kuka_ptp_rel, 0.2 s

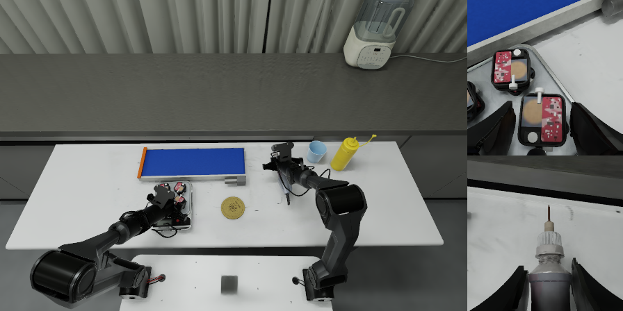R joints 12 106 -52 2 -8 -2, 451 -198 65, 73 16 -66, 21 -98 0, 33. L joints -18 70 -15 52 -12 -41, 253 189 78, 64 -33 -70, -49 -87 -4, 44. Camera -133 -25 933, 57 1 -82, 1 -100 0

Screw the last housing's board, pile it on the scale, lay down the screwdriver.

R: PTP_REL {A1 -0.07, A2 0.08, A3 0.06, A4 0.14, A5 -0.03, A6 -0.23}
R: GRIP(8.0)
L: PTP_REL {A1 0.00, A2 0.00, A3 0.00, A4 0.20, A5 0.00, A6 -0.20}
L: GRIP(44.1)
